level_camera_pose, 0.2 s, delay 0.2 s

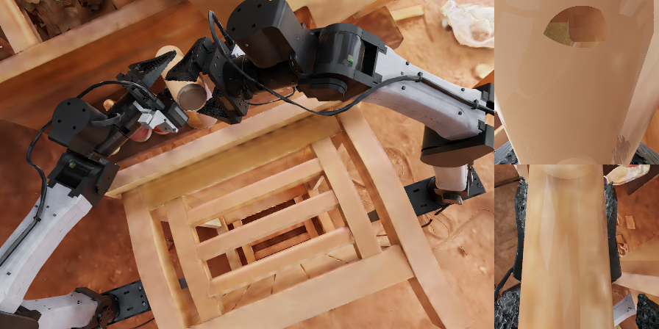R -139 494 250, -89 45 4, 41 85 -33, 78. L -165 520 308, 72 -4 70, 36 87 -33, 51. Camera 890, -9 97 25, 100 9 0
R465624313411545504541585467078 L459630327572496570536587467051

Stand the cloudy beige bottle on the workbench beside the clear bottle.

R481620311412548501545583467079 L453628325573494568537587467033
